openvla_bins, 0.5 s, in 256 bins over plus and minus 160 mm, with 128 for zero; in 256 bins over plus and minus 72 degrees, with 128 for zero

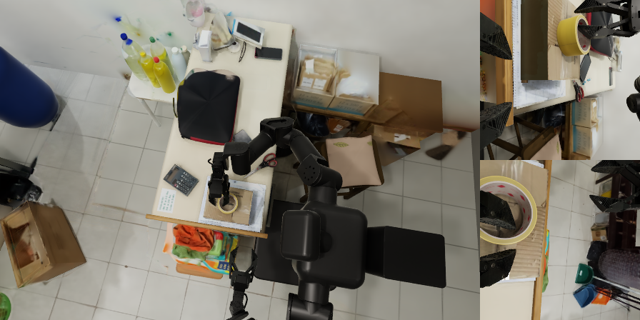R -95 203 1273, -4 77 63, -100 -7 2, 30. L 22 398 1248, 14 -71 69, 99 16 -4, 62. Camera 1415, 0 -27 -96

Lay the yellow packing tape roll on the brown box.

132 76 99 127 128 128 103 128 128 128 128 128 128 168
